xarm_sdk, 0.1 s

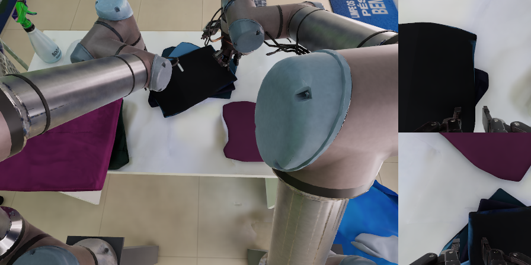R 654 -90 70, 4 -6 -100, -52 85 -7, 32. L 570 198 65, 3 -6 -100, -52 85 -7, 31. Camera 76 -3 749, 41 3 -91, 3 -100 -2
right.set_servo_cartesian([654.2, -89.9, 69.7, -176.0, 0.3, -148.9])
right.set_gripper_position(315)
left.set_servo_cartesian([569.9, 197.6, 64.8, -176.2, 0.0, -148.4])
left.set_gripper_position(304)

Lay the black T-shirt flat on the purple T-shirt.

right.set_servo_cartesian([652.2, -89.9, 62.9, -176.2, 0.0, -148.9])
right.set_gripper_position(309)
left.set_servo_cartesian([570.1, 197.6, 60.7, -176.3, 0.0, -148.4])
left.set_gripper_position(301)
